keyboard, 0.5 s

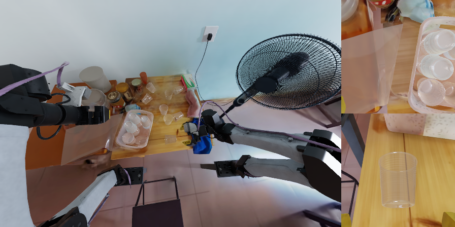R 91 549 145, -86 51 -10, -11 2 99, 72. L -301 358 174, -1 90 44, 100 -2 5, 93. Camera 638, 3 89 46, 100 -3 0

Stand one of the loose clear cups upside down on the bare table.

R> a49 f40 s3 i1 q1 j1 x1 L> f2
